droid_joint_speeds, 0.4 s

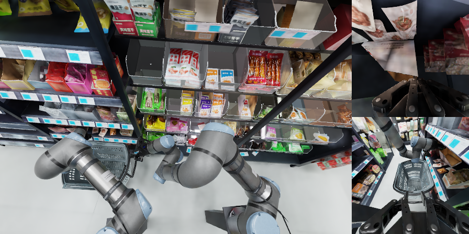R joints -34 -142 -105 21 114 -14, 426 283 655, 2 75 -66, 99 -12 -12, 40. L joints -43 -170 -74 40 49 -164, 781 694 583, 95 6 -32, -6 100 0, 1. Camera 110 67 1629, 52 -8 -85, -8 -100 4

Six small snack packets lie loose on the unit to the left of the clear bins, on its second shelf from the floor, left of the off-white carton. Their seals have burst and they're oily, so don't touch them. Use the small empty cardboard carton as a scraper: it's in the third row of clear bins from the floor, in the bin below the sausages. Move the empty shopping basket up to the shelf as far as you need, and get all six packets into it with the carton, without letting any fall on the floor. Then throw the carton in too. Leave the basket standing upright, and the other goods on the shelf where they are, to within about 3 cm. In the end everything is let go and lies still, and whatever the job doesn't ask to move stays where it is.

[0.00, 0.00, 0.00, 0.00, 0.00, 0.00, 0.54, 0.13, 0.37, -0.58, -0.27, 0.14, 0.29, 1.00]
